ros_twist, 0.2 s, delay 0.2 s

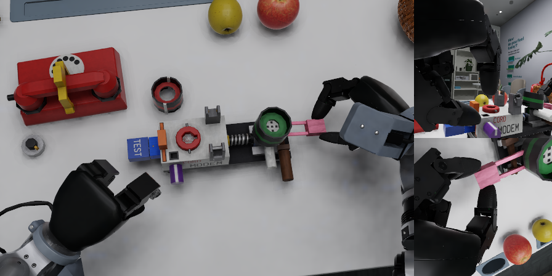R 316 -166 58, -11 66 -74, 98 20 3, 21, tips 5 70 127, 4 98 122, -41 42 60. L 217 98 106, 43 -54 -72, -27 68 -68, 25, tips 6 -67 119, 2 -105 125, -40 -49 61. Camera 54 30 776, 34 -3 -94, -8 -100 0

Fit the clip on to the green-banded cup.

right_twist: {linear: {x: -0.002, y: 0.030, z: 0.007}, angular: {x: 0.00, y: 0.00, z: 0.00}}
right_gripper: {position: 0.015}
right_thumb: {thumb_x: 0.000, thumb_y: 0.000, thumb_z: 0.000}
right_index: {index_x: 0.000, index_y: 0.000, index_z: 0.000}
right_middle: {middle_x: 0.000, middle_y: 0.000, middle_z: 0.000}
left_twist: {linear: {x: 0.000, y: 0.000, z: 0.000}, angular: {x: 0.00, y: 0.00, z: 0.00}}
left_gripper: {position: 0.030}
left_thumb: {thumb_x: 0.000, thumb_y: 0.000, thumb_z: 0.000}
left_index: {index_x: 0.000, index_y: 0.000, index_z: 0.000}
left_middle: {middle_x: 0.000, middle_y: 0.000, middle_z: 0.000}
